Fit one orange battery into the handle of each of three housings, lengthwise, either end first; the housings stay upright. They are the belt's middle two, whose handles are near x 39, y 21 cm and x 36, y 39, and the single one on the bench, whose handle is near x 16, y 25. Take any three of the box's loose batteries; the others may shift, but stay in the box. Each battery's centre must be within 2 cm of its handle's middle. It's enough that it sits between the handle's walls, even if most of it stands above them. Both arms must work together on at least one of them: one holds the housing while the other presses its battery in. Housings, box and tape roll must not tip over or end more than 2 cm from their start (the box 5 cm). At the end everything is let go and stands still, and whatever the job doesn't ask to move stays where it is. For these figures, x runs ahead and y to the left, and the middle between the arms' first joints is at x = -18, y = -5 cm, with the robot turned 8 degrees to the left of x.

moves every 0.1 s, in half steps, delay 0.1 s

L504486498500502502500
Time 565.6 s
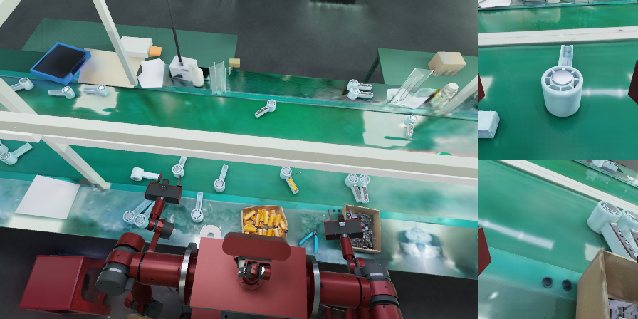C562 R632826356511536593595468501092e635808210 L422823399511534593599503487092e402821255

L506470495498506500500
L521456488496516504500
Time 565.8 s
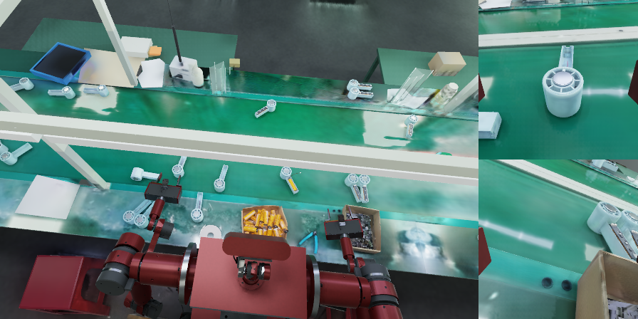C562 R632826356511536593595468501092e635808210 L422820399513534593599504485092e399821257

L536446480497522508500
L569464465495534513493
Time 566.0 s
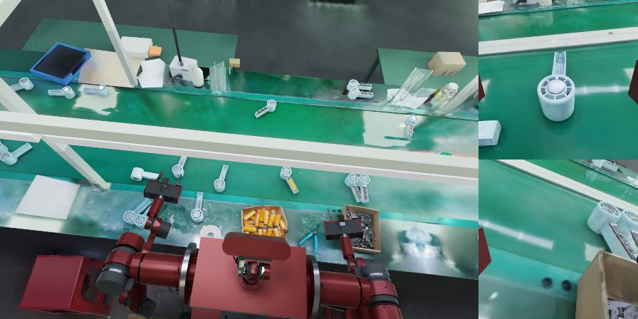C562 R632826356511536593595468501092e635808210 L424816398517535592598507479092e394820259

L593488450492546515493
L605504443490550517491
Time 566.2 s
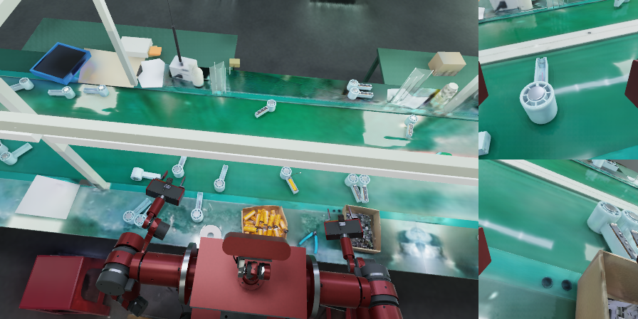C562 R632826356511536593595468501092e635808210 L436813392532540586591512460086e383818264

L610508440492550519492
L612508440492550519490
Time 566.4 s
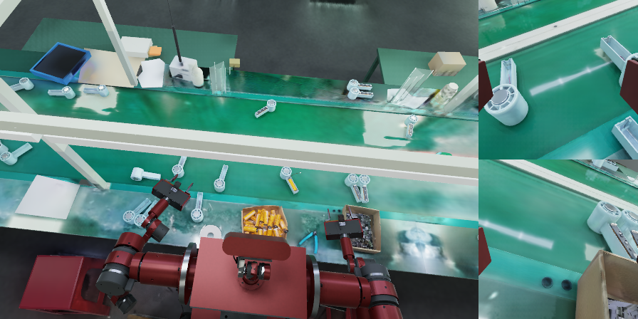C562 R632826356511536593595468501092e635808210 L445814387541544580584516448080e377817269

L609506442492550517492e455482603
L610504440492550517491e469480622
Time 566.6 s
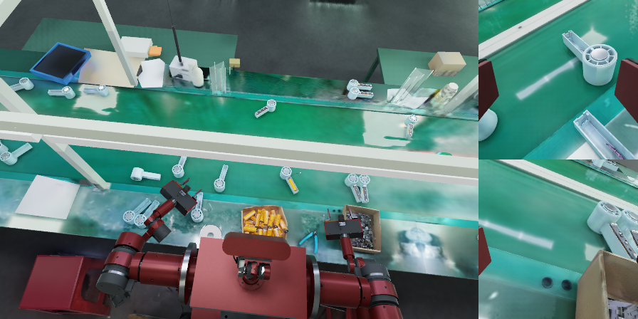C562 R632826356511536593595468501092e635808210 L460815380555551566567521429072e371815281

L608506440492550519492
L609504442492552519491
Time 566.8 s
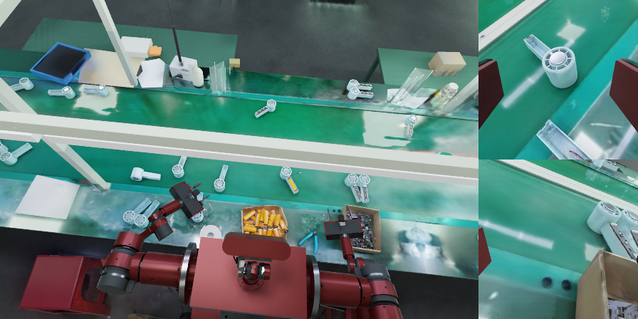C562 R632826356511536593595468501092e635808210 L472816373562557554551523417066e370813295

L609502442492552519493
L609500442492550517491e586500612
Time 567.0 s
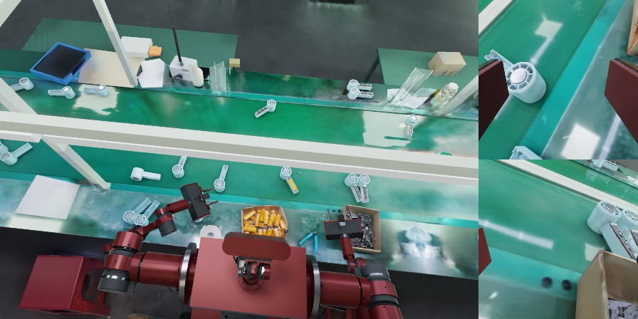C562 R632826356511536593595468501092e635808210 L481817368566562542536523410060e373812305

L610502438492550517492e612506595
L608500436492546517491
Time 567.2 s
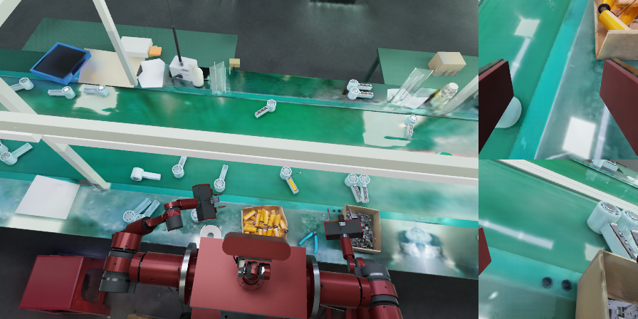C562 R632826356511536593595468501092e635808210 L492818362567568528517522404054e382811317

L606498435492546517492
L601498431494546517500e635492556
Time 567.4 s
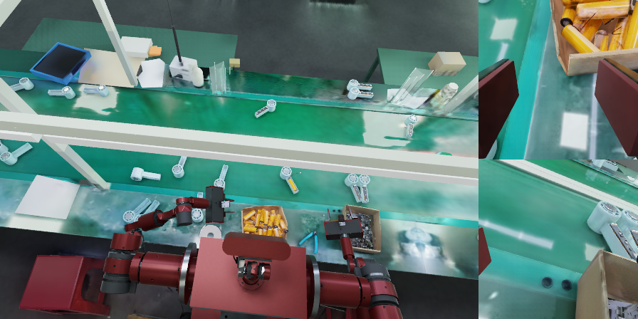C562 R632826356511536593595468501092e635808210 L506819353565575510494518402046e397810329

L603496427494546517500e652498532
L602494419490542515500
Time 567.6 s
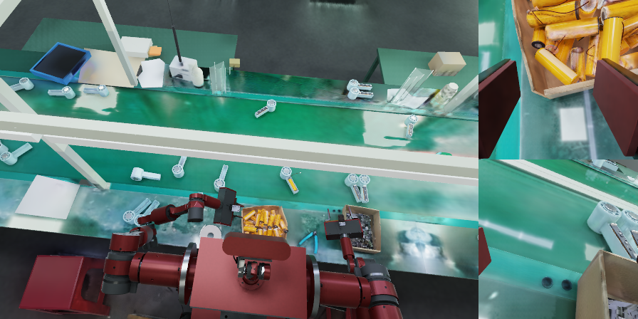C562 R632826356511536593595468501092e635808210 L514819347562579501480517403046e408809333

L598496417492540515500
L594494418493542513500e640482493
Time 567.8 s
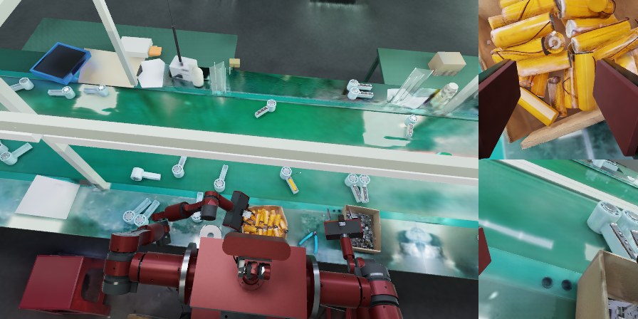C562 R632826356511536593595468501092e635808210 L525820339556582489465512407046e423807336

L594494418491542513500e650484472
L586496421491532511500
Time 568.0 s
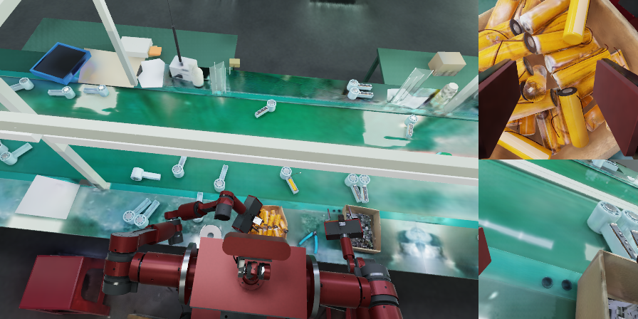C562 R632826356511536593595468501092e635808210 L535820330548585479449507414046e437804336

L575498432495524509500
L551498452497516506500e578492456
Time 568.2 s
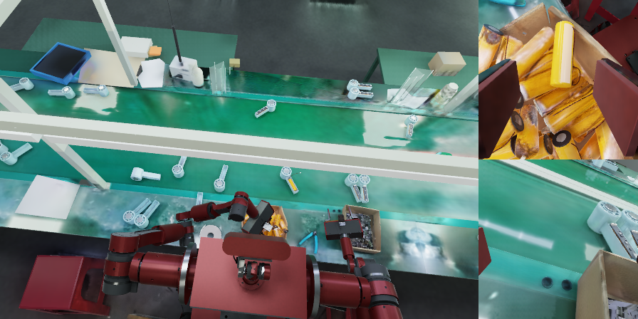C562 R632826356511536593595468501092e635808210 L544820323543586471440503420046e450802333

L533498468498510502500e559504448
L516496482
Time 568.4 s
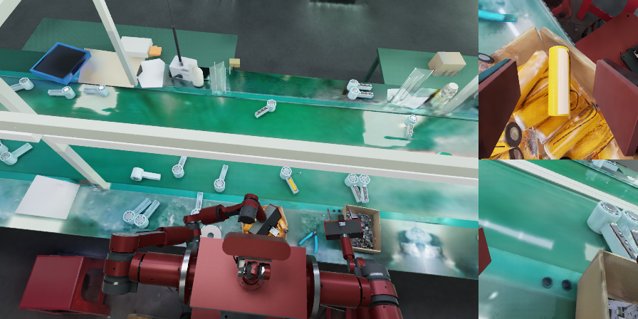C562 R632826356511536593595468501092e635808210 L550820318539587469435502424046e458801329

L503496494
hold
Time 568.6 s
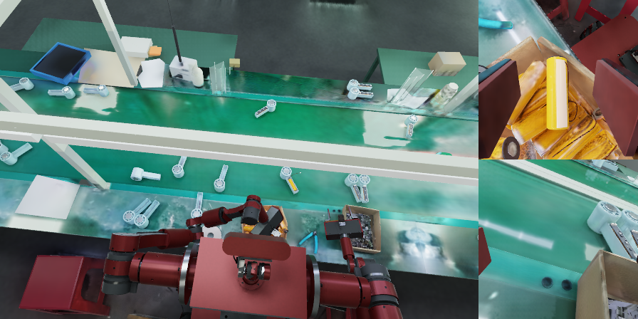C562 R632826356511536593595468501092e635808210 L550820317539587468435501424046e459802327

hold
L494512501498500500492
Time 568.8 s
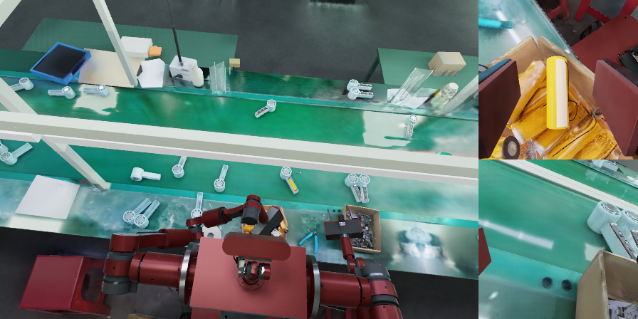C562 R632826356511536593595468501092e635808210 L550821317538587468435501424046e459802327

L490524505498498500492
L491538507500498500491e497526456
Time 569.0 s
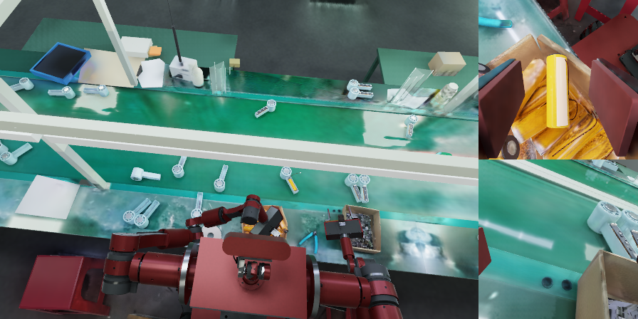C562 R632826356511536593595468501092e635808210 L549822318539586468435501424040e458802326

L490548505500500500493e502532441
L496542498
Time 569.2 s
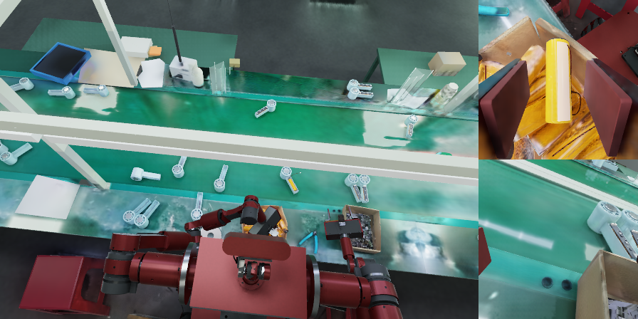C562 R632826356511536593595468501092e635808210 L548827319539587468435501424034e457805322

L500532498
L500524500e514514456
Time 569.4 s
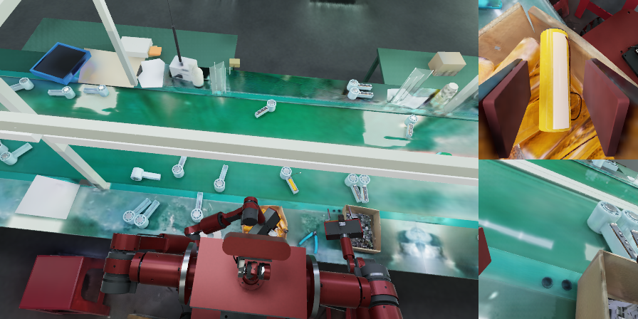C562 R632826356511536593595468501092e635808210 L548830319539586468435501424033e457807318

L500520500e520514446
L504508496498498500478
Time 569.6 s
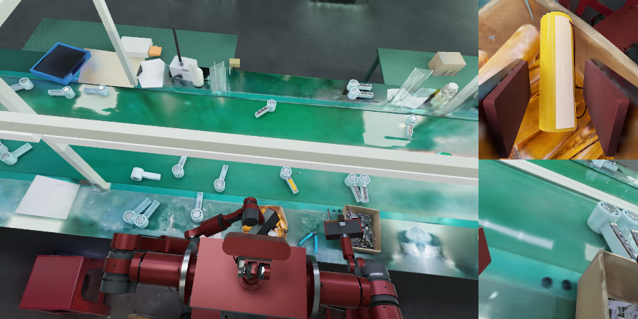C562 R632826356511536593595468501092e635808210 L548833319538587468435501424033e458809315

L502502500500498500478
L500500502500500500490e512500483
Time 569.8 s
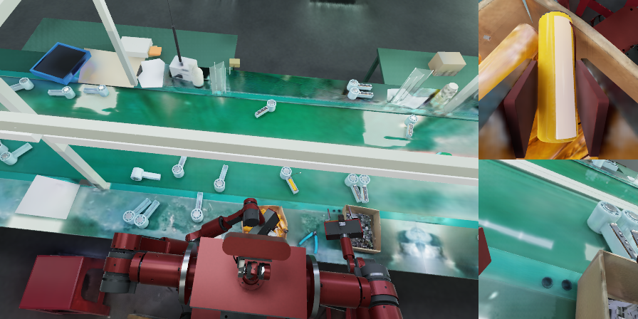C562 R632826356511536593595468501092e635808210 L548834319539587468435501424022e459809311

L500500500500500500490e512500483
L502500498500500500490
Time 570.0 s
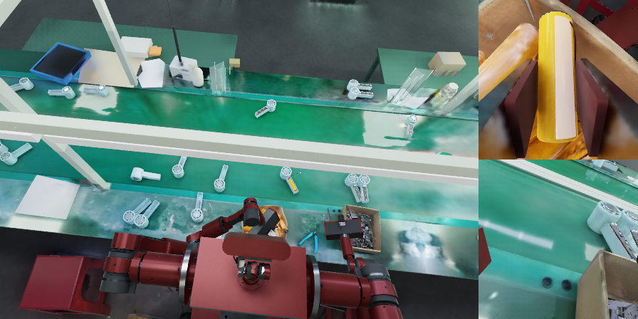C562 R632826356511536593595468501092e635808210 L548834319539587468435501424021e460809310

hold
hold
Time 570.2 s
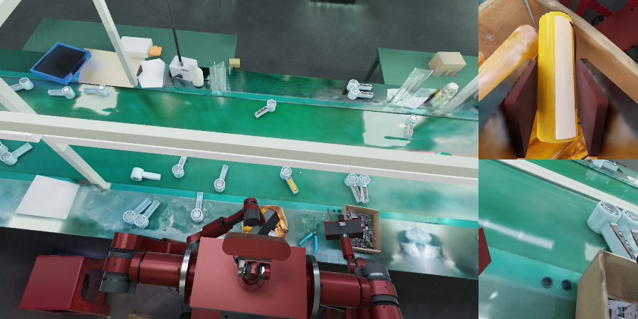C562 R632826356511536593595468501092e635808210 L548834319539587468436501424021e460809310

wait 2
L498484502
L496468502
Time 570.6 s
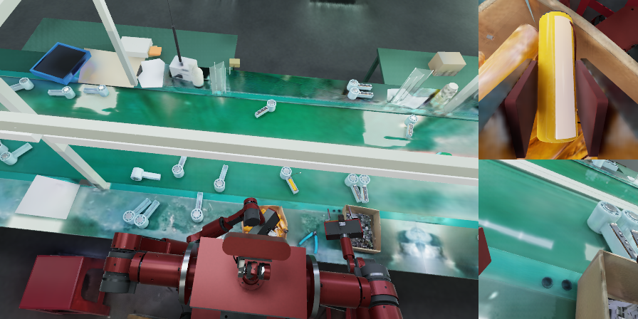C562 R632826356511536593595468501092e635808210 L548833319538587468435500424021e461809310

L494440505500498500490e537484486
L491420509e551474485
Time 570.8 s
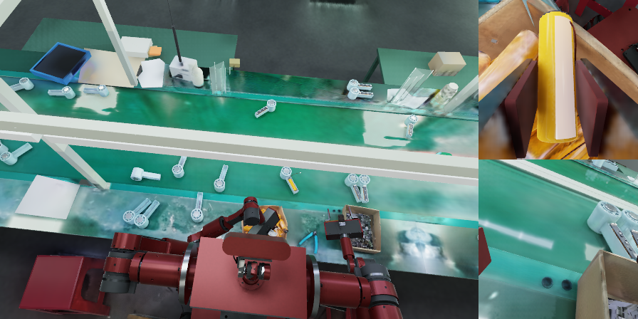C562 R632826356511536593595468501092e635808210 L547827320538587469436500423021e464807309

L469438533500482498490
L446464560500466498490
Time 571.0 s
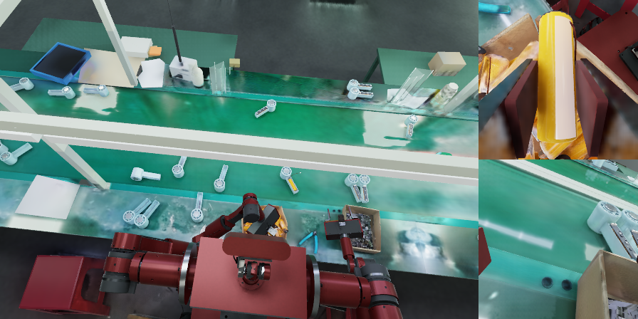C562 R632826356511536593595468501092e635808210 L545821321539587470438501422021e467806309

L426486578500454498490
L415498589502448498490
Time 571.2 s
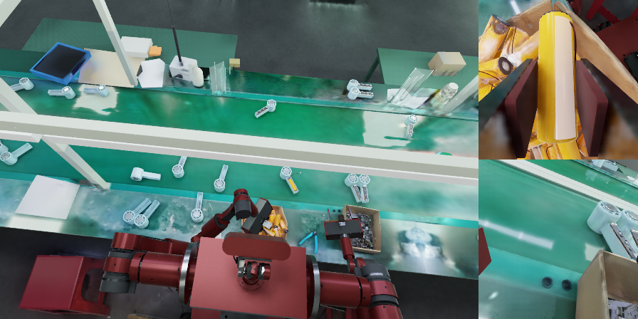C562 R632826356511536593595468501092e635808210 L539818329544586476450501413021e464808309

L411500594502448498490
L411502594500446498490e465520490
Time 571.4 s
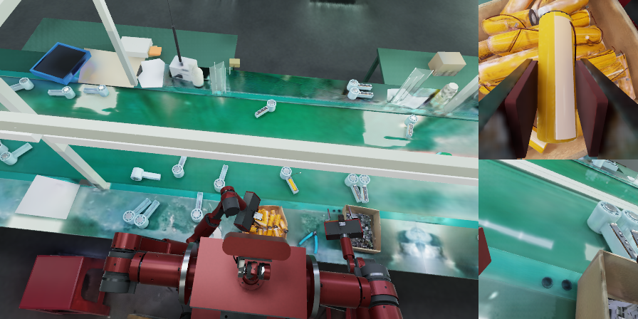C562 R632826356511536593595468501092e635808210 L530817339549586486469502405021e459810308

L411506594502446496490e465520490
L409508594502446496490
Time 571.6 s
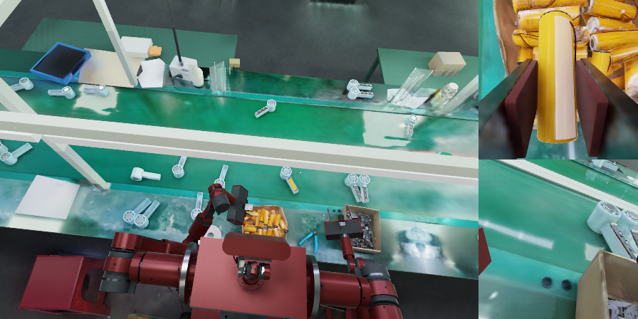C562 R632826356511536593595468501092e635808210 L517818352553585499494503400021e454813307

L409512594500446498490
L411516594500448498490
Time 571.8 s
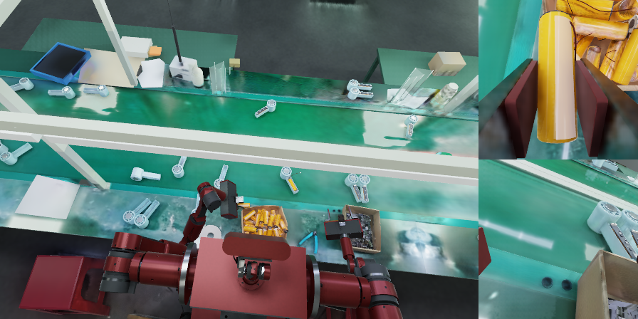C562 R632826356511536593595468501092e635808210 L510818360553585508510503401021e451814306

L411516594502448498490
L407518594502448498490
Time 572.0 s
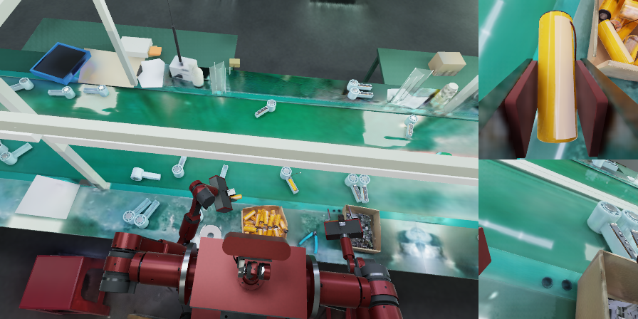C562 R632826356511536593595468501092e635808210 L500820370551584518529503404021e448816306

L409516592502450498490
L409516592502448498490
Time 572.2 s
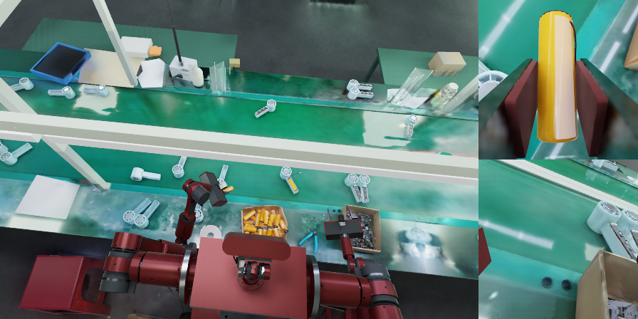C562 R632826356511536593595468501092e635808210 L490822380547583528548503412021e445816306

L411516592500448498490
L411516592500448498490e482498518
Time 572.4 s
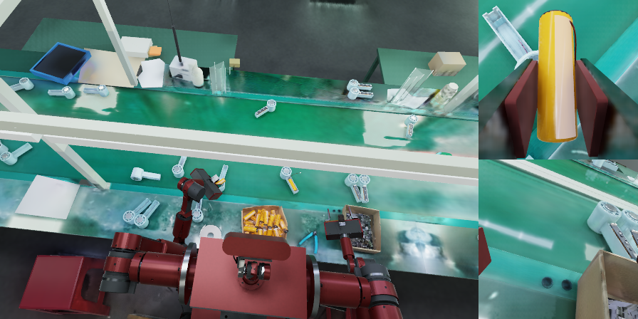C562 R632826356511536593595468501092e635808210 L480824390542583538565502424021e443817306

L408516596502448498490e482496520
L409516592502450498490
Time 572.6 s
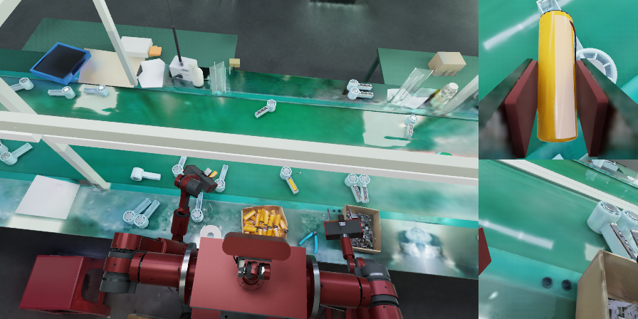C562 R632826356511536593595468501092e635808210 L471825401534582545579502438021e442816308

L416514583502452498490
L425512574502458498490
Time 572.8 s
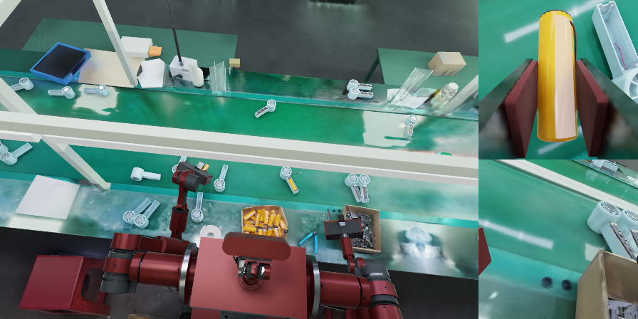C562 R632826356511536593595468501092e635808210 L461827410525582552589501454021e441816311

L447508554500470498490
L467504532500482500490
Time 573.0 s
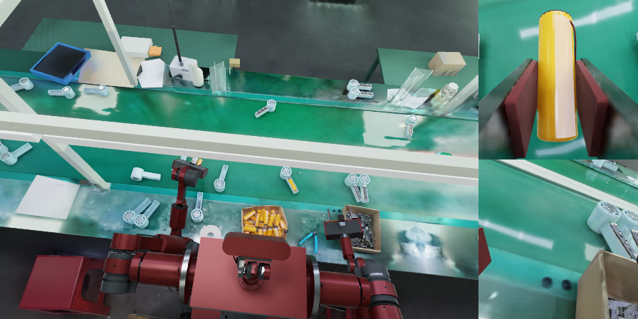C562 R632826356511536593595468501092e635808210 L453829418518582555595501468021e441814313

L486502516500492500490
L496500504
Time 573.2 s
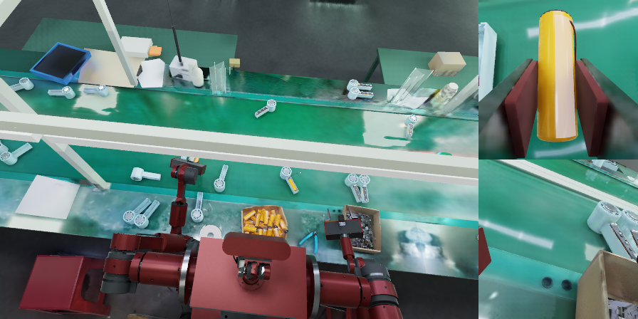C562 R632826356511536593595468501092e635808210 L451829420515581556596501473021e441814315

hold
hold
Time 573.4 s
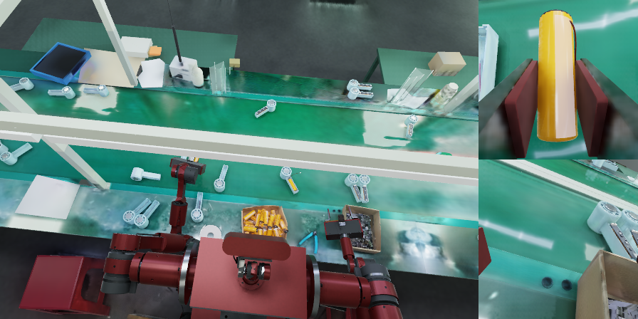C562 R632826356511536593595468501092e635808210 L450829421515581556596501473021e441814315

hold
L487504507
L474508517
L445514534
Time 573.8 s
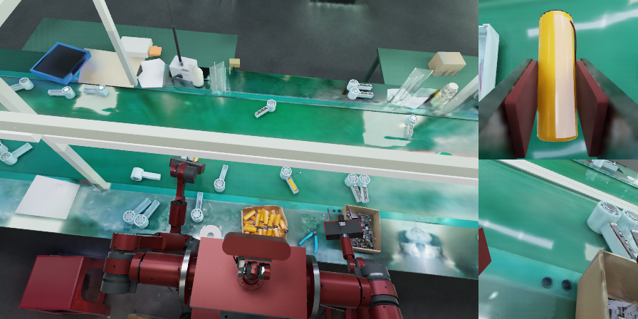C562 R632826356511536593595468501092e635808210 L449829422516582556596500473021e440814316

L423518548
L423520548498500500490
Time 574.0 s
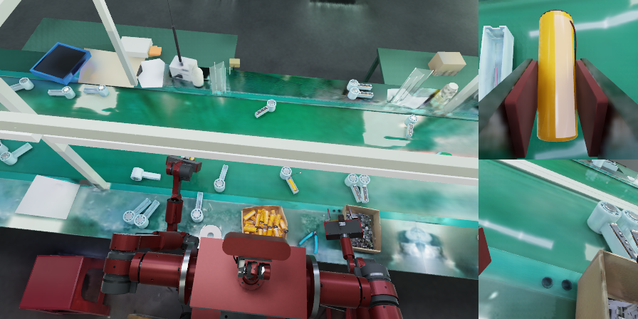C562 R632826356511536593595468501092e635808210 L443831426516582556596500473021e435813319

L430524546
L459532528
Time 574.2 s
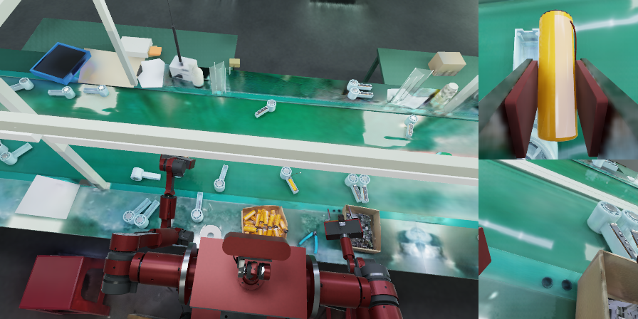C562 R632826356511536593595468501092e635808210 L435834431516582555596500473021e429813323

L483540510
L496534502
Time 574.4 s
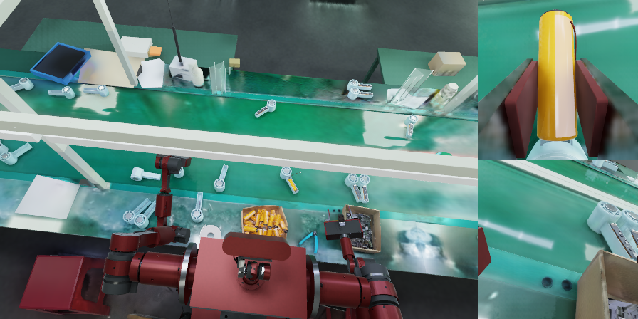C562 R632826356511536593595468501092e635808210 L430837434515582555596500474021e426813324

L498526500
L500516500500500502514
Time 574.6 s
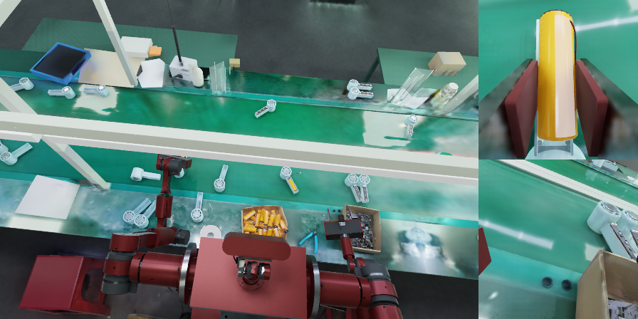C562 R632826356511536593595468501092e635808210 L431841434516582555596500473021e426813322

L500506498500500502511
hold
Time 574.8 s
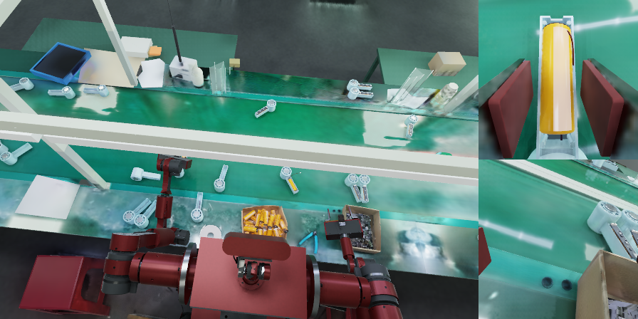C562 R632826356511536593595468501092e635808210 L430842434515582555596501474033e425814322

hold
hold
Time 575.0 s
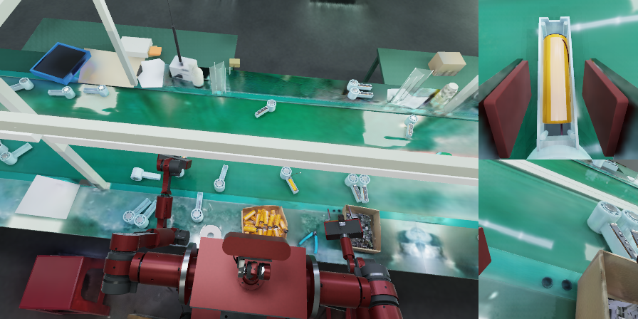C562 R632826356511536593595468501092e635808210 L430842434515582555596500474032e425814322

hold
L502486498
L504470496498502500500
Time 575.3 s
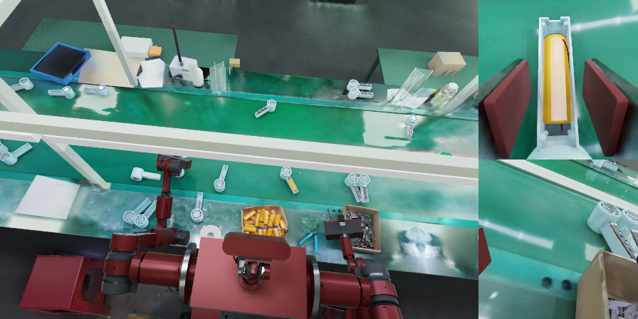C562 R632826356511536593595468501092e635808210 L430842434514582555596501474032e426813322

L511448489498508502500
L518428484498514504500
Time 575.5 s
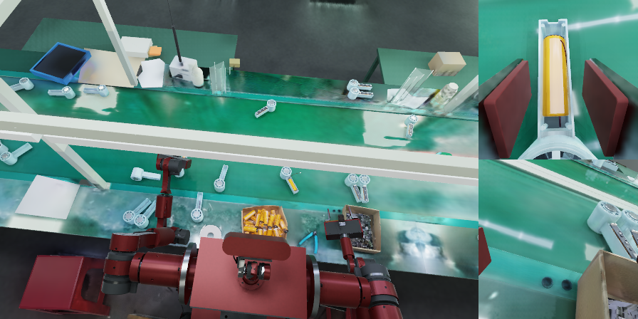C562 R632826356511536593595468501092e635808210 L431836432515583554596501471032e426812324

L542444455495526509500
L563466431493534513500
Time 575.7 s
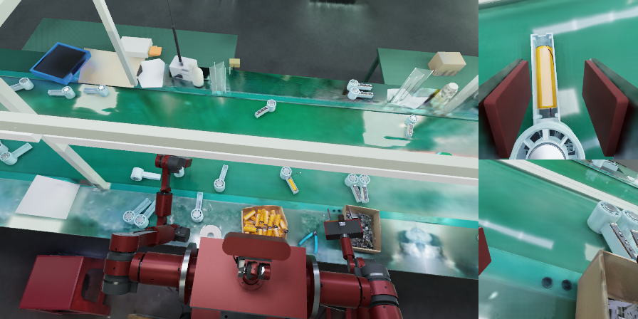C562 R632826356511536593595468501092e635808210 L434830430517584552594503465032e426812326

L578484417492540515500
L585494411492542515500
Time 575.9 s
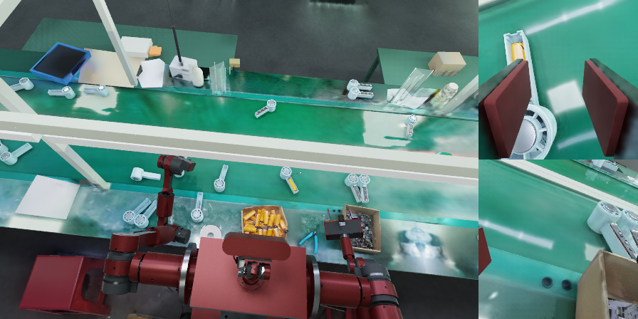C562 R632826356511536593595468501092e635808210 L441827422519586547588506452032e427812325

L585496409491542513506
L587496406490544515506
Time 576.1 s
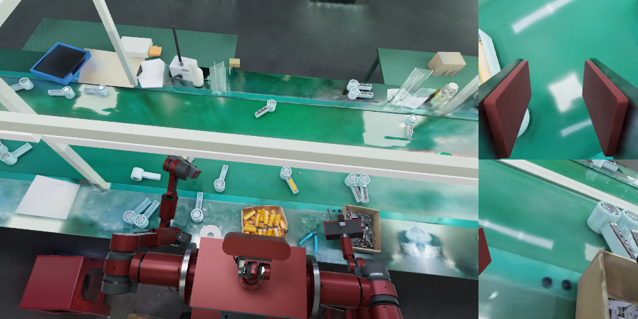C562 R632826356511536593595468501092e635808210 L453826410522589540576510436036e429813323

L583496409490542515500
L585496409492542515500
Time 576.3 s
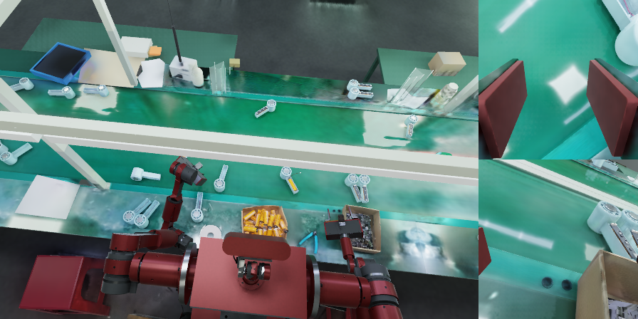C562 R632826356511536593595468501092e635808210 L460826402523591534567511426038e431813322

L587496408492544515500e524500496
L585496409492542515500e526496501
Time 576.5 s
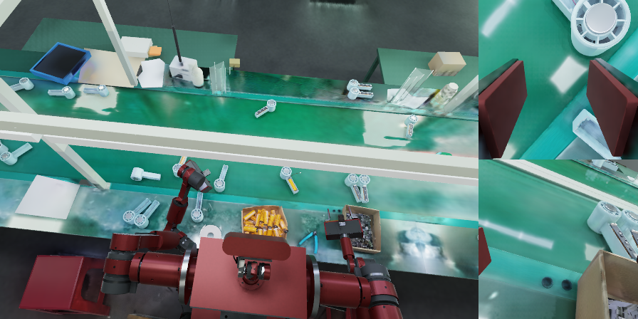C562 R632826356511536593595468501092e635808210 L469826393522594527553512416038e435813322

L585494407492542515506
L585496409491542513506
